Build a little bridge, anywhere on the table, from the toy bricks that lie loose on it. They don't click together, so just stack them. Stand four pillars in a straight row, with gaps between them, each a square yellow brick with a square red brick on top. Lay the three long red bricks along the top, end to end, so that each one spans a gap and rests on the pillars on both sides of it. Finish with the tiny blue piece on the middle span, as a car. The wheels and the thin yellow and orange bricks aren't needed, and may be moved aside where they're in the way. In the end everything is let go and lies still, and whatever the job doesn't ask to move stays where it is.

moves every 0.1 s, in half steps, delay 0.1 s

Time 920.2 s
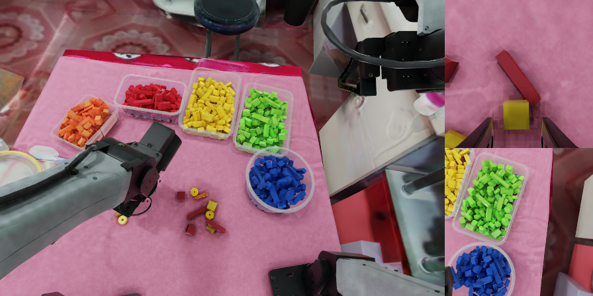C563 R564566314494587549599499512098 L458638288463591519545500589035

L512522497
L513514498
L514510497503500496500
L504504498501500497500
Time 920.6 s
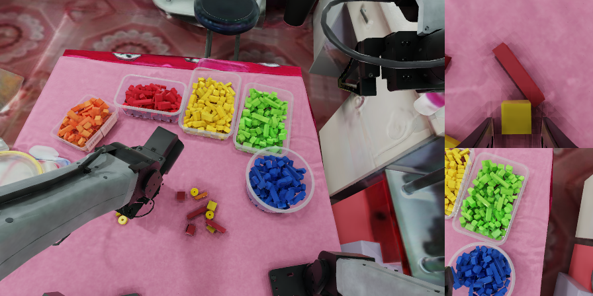C563 R564566314494587549599499512098 L458641287463591519545500589035

L491502500498498501500
L491500500
L494500501
hold
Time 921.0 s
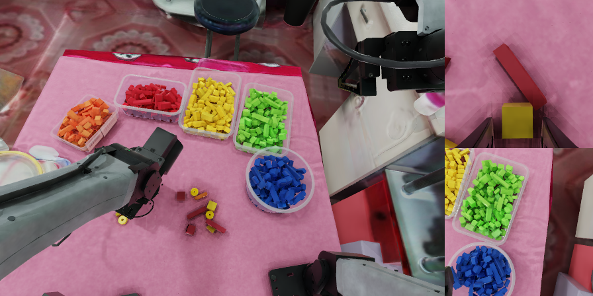C563 R564566314494587549599499512098 L458642287463591519545500589035

hold
hold
L502494504502500499477
L503490505502500499477
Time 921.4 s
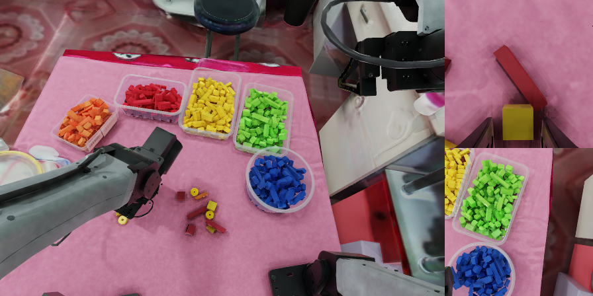C563 R564566314494587549599499512098 L458642287462591519545500589029

L509474518507500496489
L515458531513500494495
L516444532514500493495
L514434529514500493495
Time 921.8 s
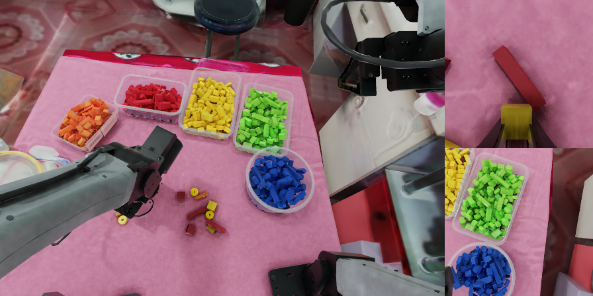C563 R564566314494587549599499512098 L458640288463591519545500589017

L526418521510520493505
L542406517507538492500
L554430514505562491500
L563462510501580488500
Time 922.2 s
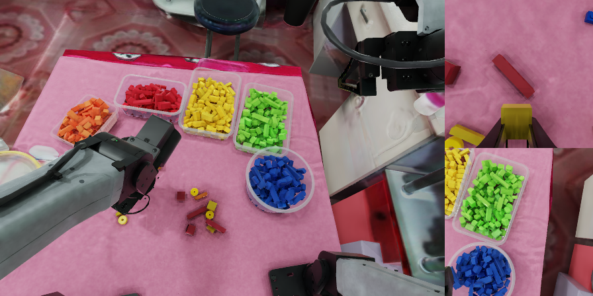C563 R564566314494587549599499512098 L459631289465591524553498585017

L567486505497596495500
L572496501497608499500
L573498500502610504500
L572496501505608506500
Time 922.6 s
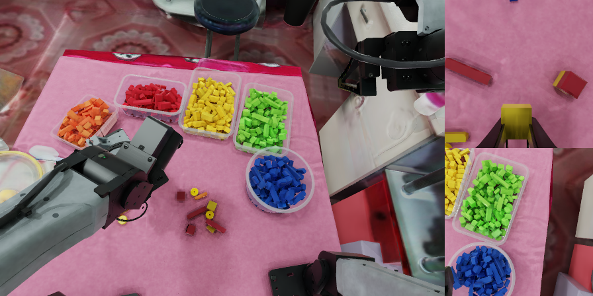C563 R564566314494587549599499512098 L467628292481590538584495555017

L564504498506592508500
L556510495506578508500
L540528487496556506500
L528538480488538503500
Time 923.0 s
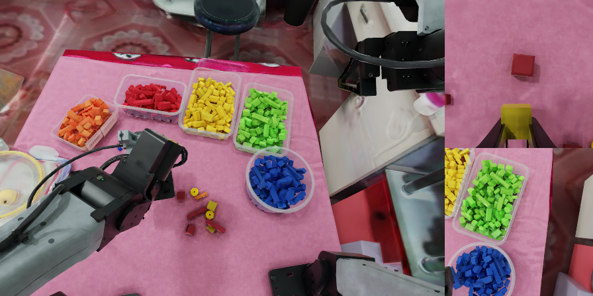C563 R564566314494587549599499512098 L473630293495588547599498516017

L511536486487518502500
L494532492488506499500
L498514496493502495500
L504504498496502493500
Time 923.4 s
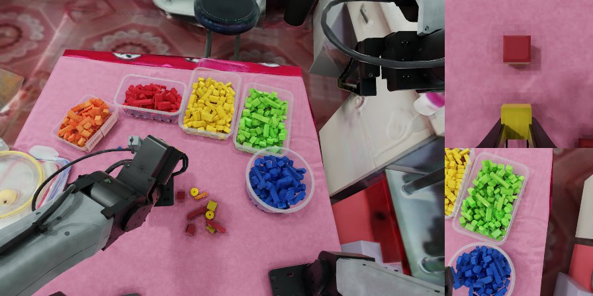C563 R564566314494587549599499512098 L473636292495590542600502508017

L513500498498504492500
L513500498499504494500
L513500498499504494500
L512500497499504494500
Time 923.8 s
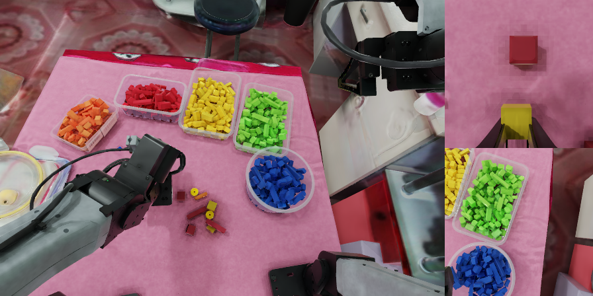C563 R564566314494587549599499512098 L472636292495591542600502508017

L512500497499504494500
L512500497499502494500
L513498498499502494500
L513498498499502494500
L513498500499502494500
L513498498499502494500
L513498500499502494500
L513498500499502494500
L513498500499502494500
L513496500501502493500
L513496500501502493500
L513496498499502494500
L513496498499502494500
L513496498499502494500
L511496499499502494500
L511496499499502494500
L511496499499502494500
L511496499499502494500
L511496499499502494500
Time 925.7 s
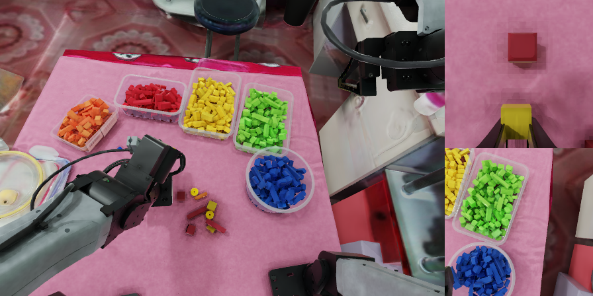C563 R564566314494587549599499512098 L472637291495591541600502507017

L509496500
L507496501
L507496501
L506502504
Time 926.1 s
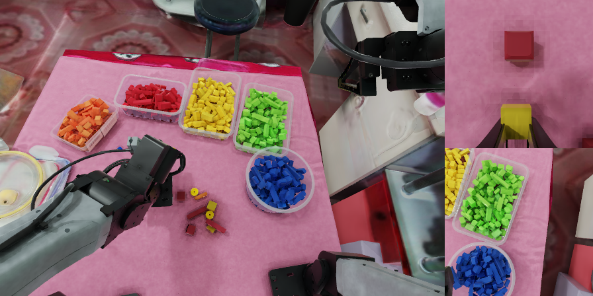C563 R564566314494587549599499512098 L473637291496591541600501507017

L506508504
L505514502
L503518496
L502518495
L503514496
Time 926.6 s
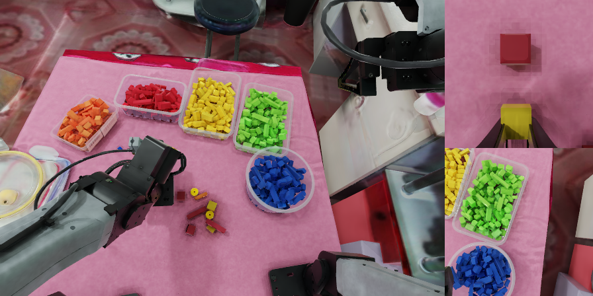C563 R564566314494587549599499512098 L473638292497591542600500507017

L501508497
L503506496
L503504496
L504504498
L504504498
L504504498
L504502498
L504502498
hold
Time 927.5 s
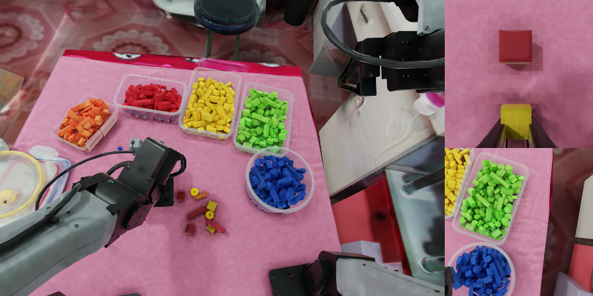C563 R564566314494587549599499512098 L473639292497591541600500507017

hold
hold
L499506498
L497508499
L497510499
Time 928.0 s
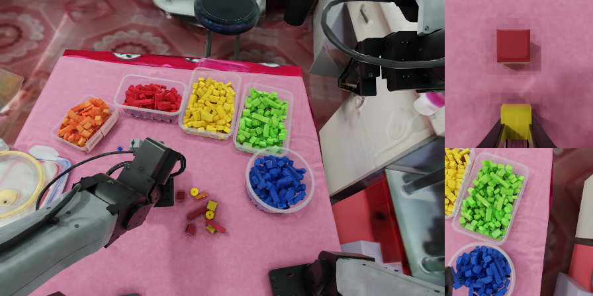C563 R564566314494587549599499512098 L474640292498591541600499507017

L499508498
L499508498
L499508498
L499506498
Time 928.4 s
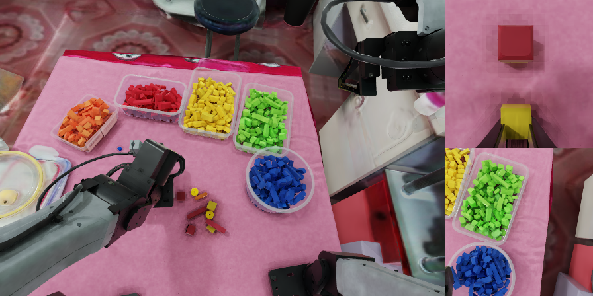C563 R564566314494587549599499512098 L473641292498591541600499507017

hold
hold
hold
L501496502502500499519
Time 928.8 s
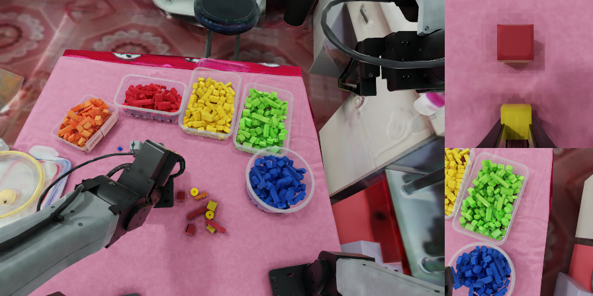C563 R564566314494587549599499512098 L473642292498591541600499506017

L502492504502500499519
L508472516507500496511
L513452527513500494500
L513440527513500494500
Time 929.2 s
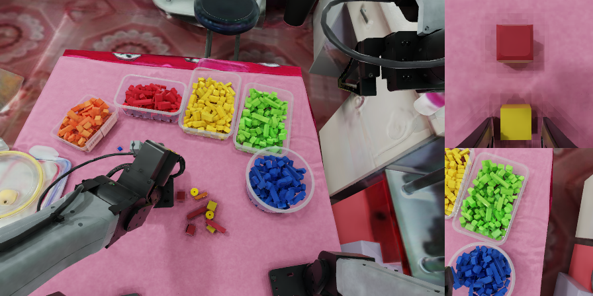C563 R564566314494587549599499512098 L473641292498591541600499506035

L512428525513500494500
L485392510502488490500
L455364491491474486500
L429390490484462481500
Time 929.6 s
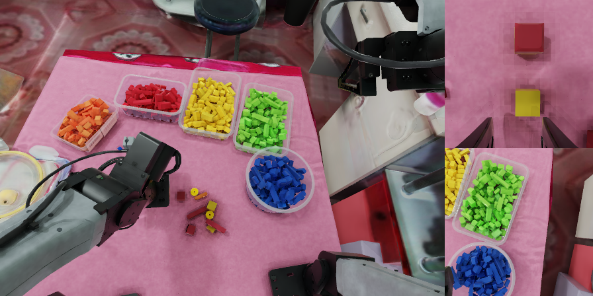C563 R564566314494587549599499512098 L470634289496594535600501510035

L415436490478456477500
L402478477468450480500
L403486474464450482500
L421492488475458485500
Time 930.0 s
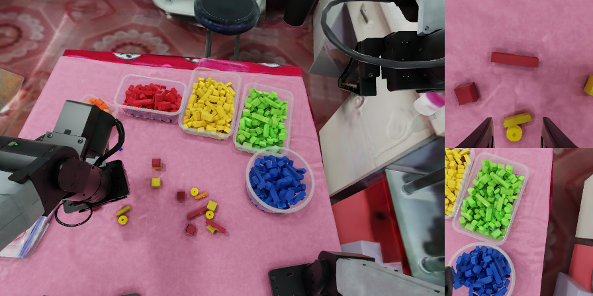C563 R564566314494587549599499512098 L452626282494599514592500539035

L434502497481466489500
L464502513494482492500
L484498530505494496500
L500506513502502495500
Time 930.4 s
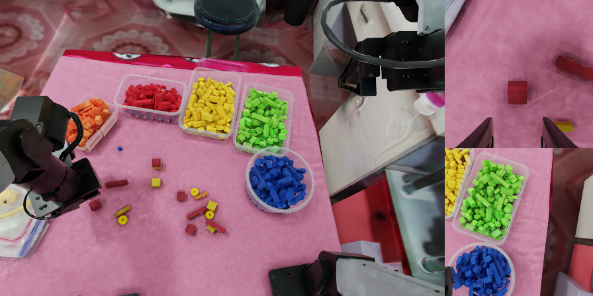C563 R564566314494587549599499512098 L441629279498600500582502557035

L504520494497502495500
L504516489496502495500
L504510489
hold
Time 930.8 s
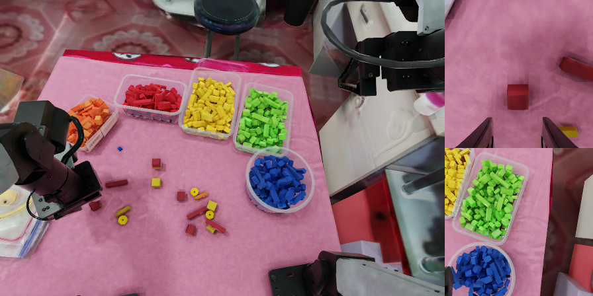C563 R564566314494587549599499512098 L441632278500600499583501556035

hold
hold
L501512502
L500526500
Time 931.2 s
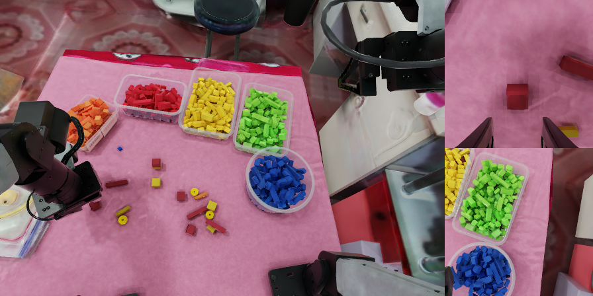C563 R564566314494587549599499512098 L442632278501600499583500556035

L499536498
L500538496
L501530497
L500526496
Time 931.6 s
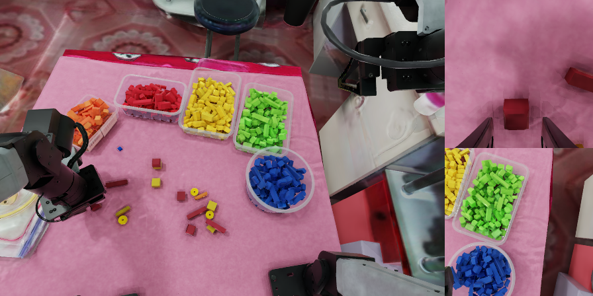C563 R564566314494587549599499512098 L442638279501600499583500556035

L501518497
L501512497
L502506499
hold
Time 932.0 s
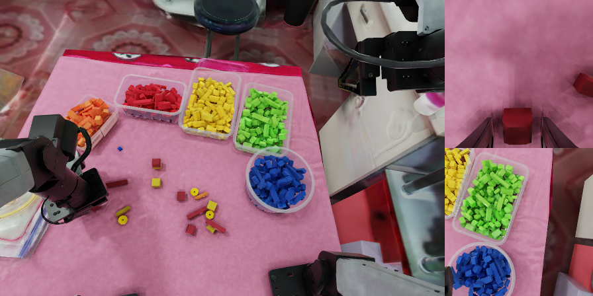C563 R564566314494587549599499512098 L442641278501600499583500556035

hold
hold
L501498502500498500477
L500494504502498499477
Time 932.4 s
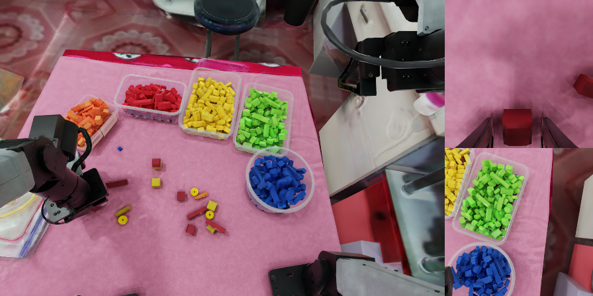C563 R564566314494587549599499512098 L442641278501600499583500556029

L498478519507498501489
L495462531514500502495
L495448531512498503495
L496436529512498503495
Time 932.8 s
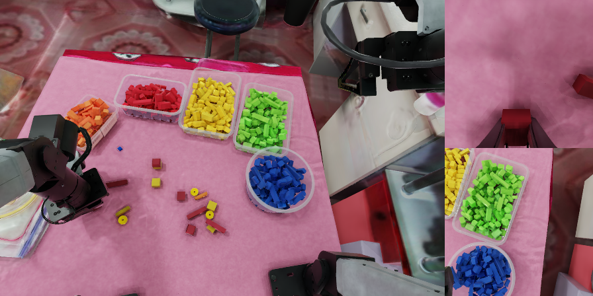C563 R564566314494587549599499512098 L442640279501600499583500556017

L529408528512510501505
L563384529509522500500
L602412555513538500500
L623454574517546498500
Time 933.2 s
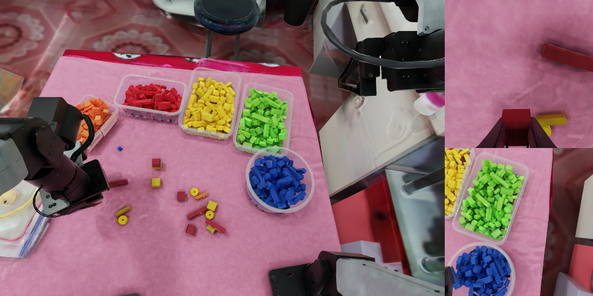C563 R564566314494587549599499512098 L447629280501600498588500548017

L634482564510552497500
L635488563508556498500
L611480555507550501500
L588476544507542505500
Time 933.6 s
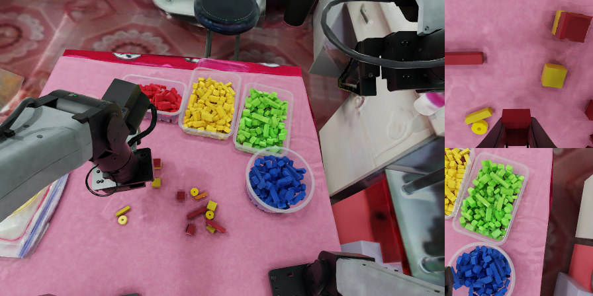C563 R564566314494587549599499512098 L468627288501600500598499519017

L554484538508526503500
L532492538512516501500
L496512515501504502500
L478526500494496501500
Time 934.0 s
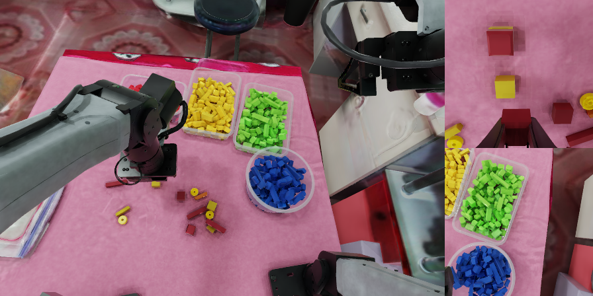C563 R564566314494587549599499512098 L476628293501600501600498505017

L479522494492496502500
L484516494495498503500
L497504499
hold
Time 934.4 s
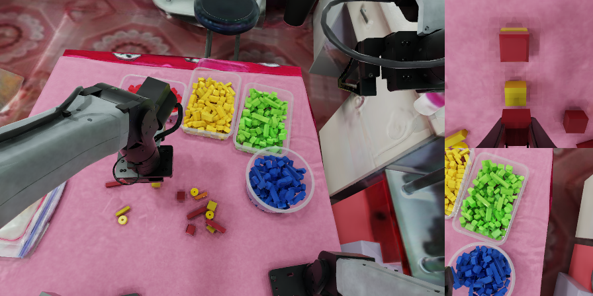C563 R564566314494587549599499512098 L474631292500600498600500507017

hold
L498512501
L498524501
L497530499
L496528497
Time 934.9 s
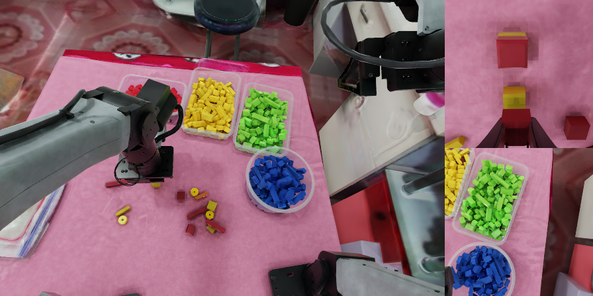C563 R564566314494587549599499512098 L474633293501600499600499506017

L496522497
L497516499
L497512499
L496510500
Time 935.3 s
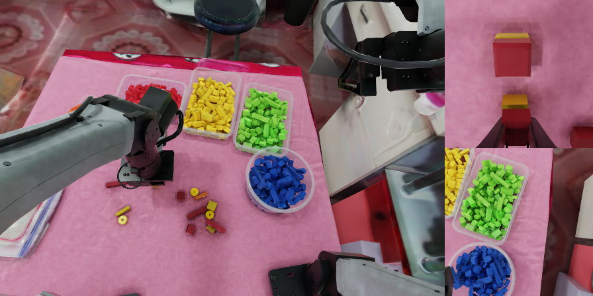C563 R564566314494587549599499512098 L474636292501600498600500506017

L497506499
L497504499
hold
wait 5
L499496503500500500519
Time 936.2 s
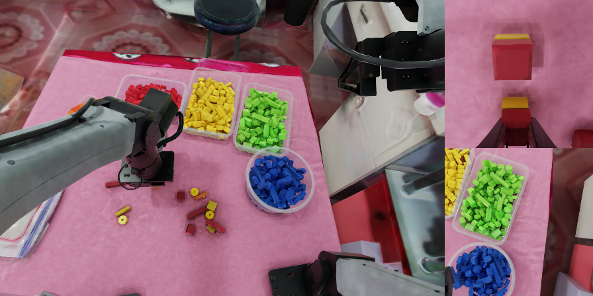C563 R564566314494587549599499512098 L474637292501600498600500506017

L498492505500500500519
L503474516505500497511
L510454529513500496500
L510442529513500496500
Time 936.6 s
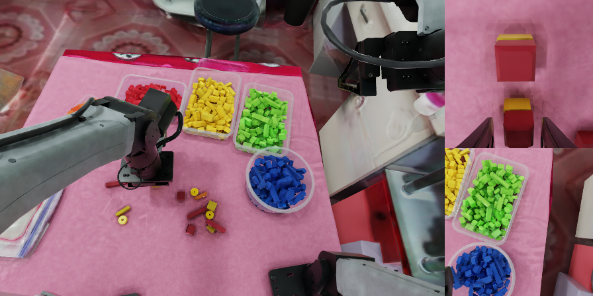C563 R564566314494587549599499512098 L473637292500600498600500506035

L509430527513500496500
L529410506513520496487
L551394491513540496487
L567418468511566495493
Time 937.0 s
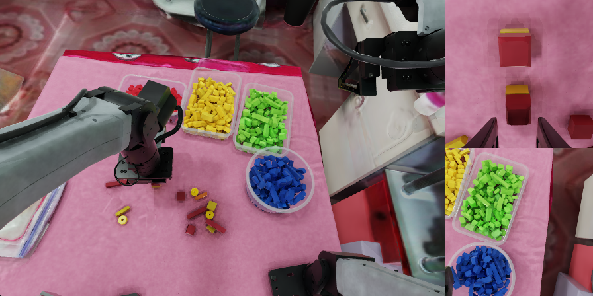C563 R564566314494587549599499512098 L474631291500600497600500503026

L574450451509586496500
L583472446509600496500
L591480445512610497500
L582492444509610500500
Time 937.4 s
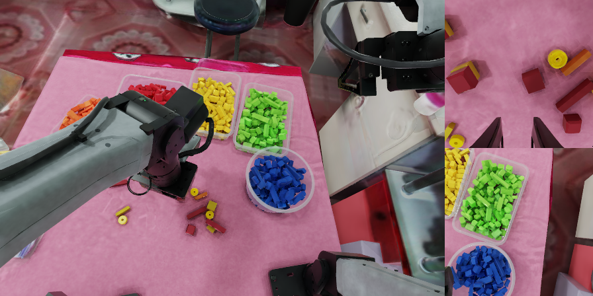C563 R564566314494587549599499512098 L486625284500600499592499460023

L573500449509608505500
L559506460508590503500
L550512466508576503500
L525520479504550505500
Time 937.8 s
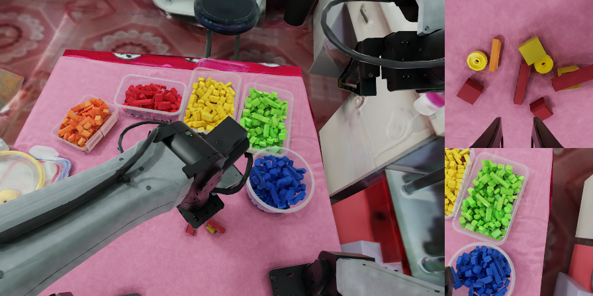C563 R564566314494587549599499512098 L498627277501600501560500420023

L509526487499530507500
L491524500498510505500
L485520510496500502500
L488508508
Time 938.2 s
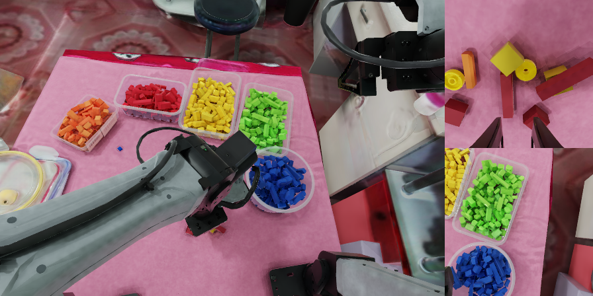C563 R564566314494587549599499512098 L499631275499600499547500412023

L493502508
hold
hold
hold
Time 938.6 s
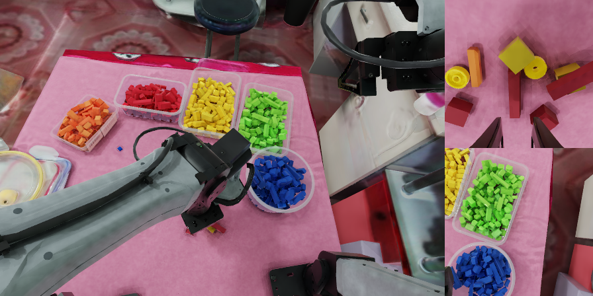C563 R564566314494587549599499512098 L498632276499600499548499412023

hold
hold
hold
L503496501
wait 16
L502508504
L503520505
L502526504
L494532496
L488534490494500505500
